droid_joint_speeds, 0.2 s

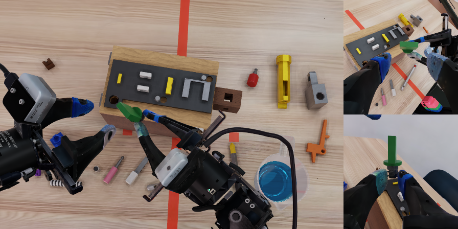R joints -15 10 -23 103 -22 21 13, 263 52 238, 65 76 -2, 72 -60 35, 14. L joints 21 -63 -8 127 -81 -16 36, 247 103 293, 50 -74 -45, -68 -66 32, 46. Camera 128 1 819, 24 1 -97, 6 -100 0

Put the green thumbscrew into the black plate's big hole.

[0.00, 0.01, 0.00, 0.02, 0.02, 0.00, -0.01, 1.00, -0.05, 0.15, -0.03, 0.00, 0.03, -0.03, 0.16, 0.50]
